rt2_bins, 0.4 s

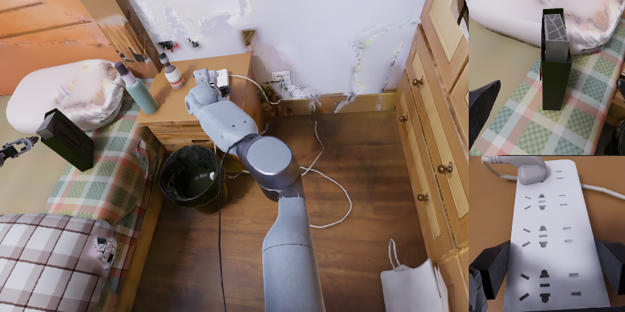R 902 -114 490, 79 -8 -61, -10 -100 0, 71. L 645 463 727, 83 17 -53, 20 -98 0, 101. Camera 75 -248 1186, 58 14 -81, -13 -96 -26

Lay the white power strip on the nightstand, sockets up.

0 130 128 132 129 125 128 178 128 128 128 128 128 128 1
